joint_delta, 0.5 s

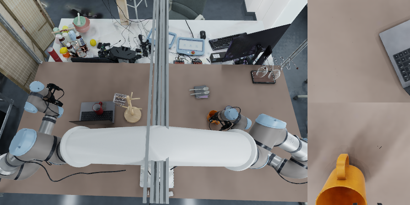R joints 40 -103 115 -48 108 213, 394 -441 112, 26 17 -95, -54 84 0, 32. L joints -87 -81 -107 -90 -132 12, 437 788 237, 4 6 -100, -33 -94 -7, 88. Camera -171 -4 1634, 41 2 -91, 2 -100 -1

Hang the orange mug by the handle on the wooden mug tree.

R481536435532485512499
